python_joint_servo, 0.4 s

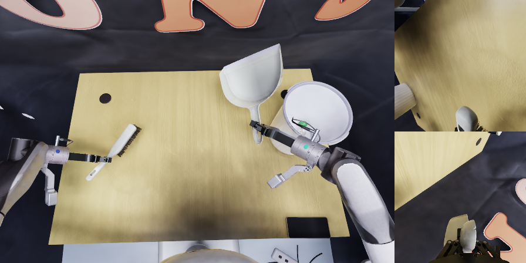R joints 4 68 5 -119 -47 -40 23, 451 -189 318, 62 67 -41, -22 65 72, 12. L joints -101 74 122 -76 95 -54 54, 390 337 159, 6 -69 -72, 26 71 -65, 19. Camera 187 4 982, 35 -1 -94, -3 -100 0
right.servo_j([0.074, 1.190, 0.080, -2.068, -0.813, -0.699, 0.405])
right.gripper.move(0.012)
left.servo_j([-1.757, 1.288, 2.125, -1.331, 1.652, -0.941, 0.946])
left.gripper.move(0.019)

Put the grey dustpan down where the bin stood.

right.servo_j([0.113, 1.182, 0.032, -2.077, -0.842, -0.731, 0.406])
right.gripper.move(0.000)
left.gripper.move(0.000)
